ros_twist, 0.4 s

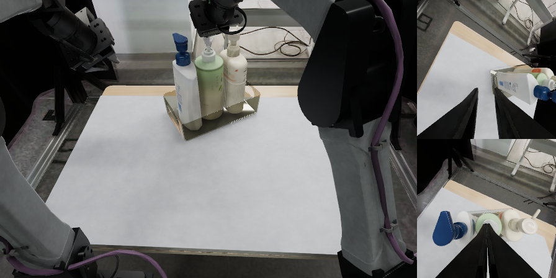R 507 36 263, 57 30 -77, 47 -88 0, 0. L 433 260 229, 54 -15 -83, 35 -86 38, 26. Camera -77 -2 543, 66 5 -75, 4 -100 -3

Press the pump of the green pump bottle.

right_twist: {linear: {x: -0.029, y: -0.013, z: -0.124}, angular: {x: -0.10, y: 0.19, z: 0.01}}
right_gripper: {position: 0.000}
left_twist: {linear: {x: 0.000, y: 0.000, z: 0.000}, angular: {x: 0.00, y: 0.00, z: 0.00}}
left_gripper: {position: 0.024}
